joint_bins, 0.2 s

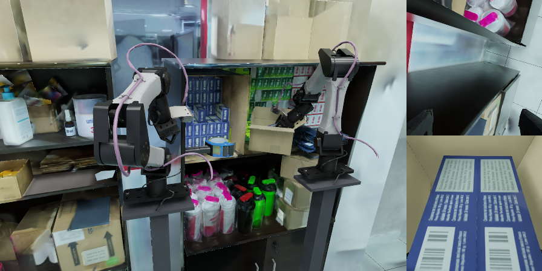R joints -15 92 48 -28 -42 -66, 328 -281 93, 40 59 -70, 84 -54 3, 68. L joints -20 27 41 -71 2 58, 131 256 180, 50 -22 -84, -86 -24 -45, 61. Camera -695 352 460, 91 -25 -33, -26 -97 1

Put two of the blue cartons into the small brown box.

128 127 128 128 128 128 175 128 128 128 128 128 128 172
